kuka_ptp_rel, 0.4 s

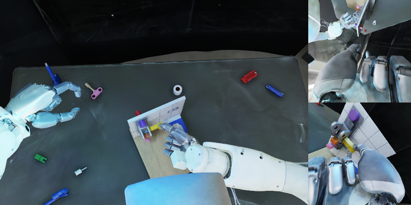R joints 59 -44 3 116 49 -50 18, 405 13 143, 62 78 -7, 8 2 100, 13, tips -38 -86 194, -36 -105 194, -20 -77 98, -1 -80 91, 17 -86 81. L joints 117 -88 -25 106 -74 9 21, 437 244 334, 10 -72 -69, 97 -9 23, 28, tips -46 80 196, -44 115 195, -20 75 101, 1 78 94, 18 84 83. Camera 176 51 1037, 33 -2 -94, -6 -100 0

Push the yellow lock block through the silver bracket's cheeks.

R: PTP_REL {A1 1.10, A2 0.64, A3 -1.50, A4 0.06, A5 1.85, A6 0.32, A7 1.93}
R: GRIP(0.0)
L: GRIP(31.0)
